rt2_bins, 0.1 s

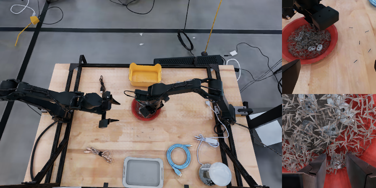R 56 -60 16, -1 0 -100, 66 -76 -1, 20. L -7 136 144, 4 -79 -61, -100 0 -7, 80. Camera -311 7 1015, 43 1 -91, 2 -100 0

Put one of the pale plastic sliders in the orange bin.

0 128 128 128 128 128 127 255 128 128 128 128 128 128 0
